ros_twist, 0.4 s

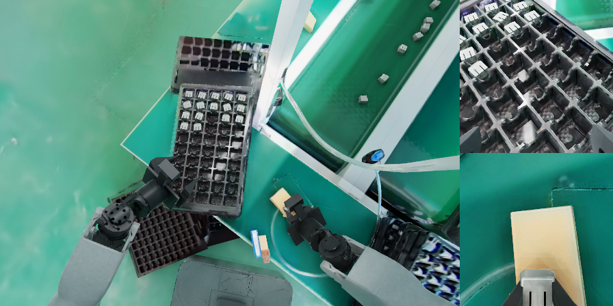R 453 -94 41, 40 42 -81, 72 -70 0, 17. L 496 204 176, 71 -46 -54, -56 -83 -3, 75. Camera 404 68 918, 20 5 -98, 19 -98 -1

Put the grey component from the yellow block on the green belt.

right_twist: {linear: {x: 0.127, y: 0.079, z: 0.070}, angular: {x: -0.16, y: 0.19, z: -0.62}}
right_gripper: {position: 0.011}
left_twist: {linear: {x: 0.061, y: -0.023, z: 0.035}, angular: {x: 0.39, y: 0.09, z: -0.68}}
left_gripper: {position: 0.032}
